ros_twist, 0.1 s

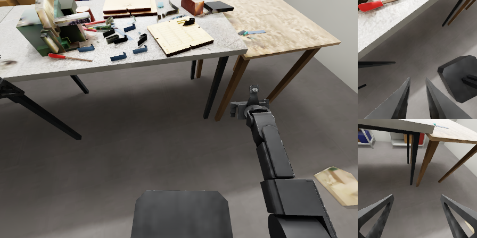R 610 -267 -50, 84 -8 -53, 1 -99 15, 100. L 555 588 85, 41 -21 -89, -45 -89 0, 32. Base. Camera 217 26 468, 51 0 -86, 1 -100 1

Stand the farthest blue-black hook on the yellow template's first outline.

right_twist: {linear: {x: 0.000, y: 0.000, z: 0.000}, angular: {x: 0.00, y: 0.00, z: 0.00}}
right_gripper: {position: 0.099}
left_twist: {linear: {x: 0.000, y: 0.000, z: 0.000}, angular: {x: 0.00, y: 0.00, z: 0.00}}
left_gripper: {position: 0.032}
cmd_vel: {linear: {x: 0.044, y: 0.012}, angular: {z: -0.10}}
